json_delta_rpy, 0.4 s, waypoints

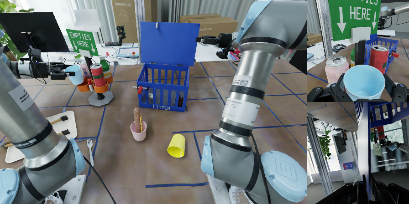R 675 -305 331, 15 99 2, -97 14 20, 13. L 567 351 242, 38 -88 -28, -92 -40 2, 75. Camera -144 -25 651, 73 -3 -68, -6 -100 -2

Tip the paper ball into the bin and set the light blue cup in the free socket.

{"right": {"position": {"x": 0.0, "y": -0.3, "z": 0.4}, "rotation": {"roll": 0.0, "pitch": -0.1, "yaw": 0.0}, "grip": 0.15}, "left": {"position": {"x": 9.8, "y": -18.9, "z": -8.0}, "rotation": {"roll": -0.2, "pitch": 0.4, "yaw": -0.7}, "grip": 0.42}}
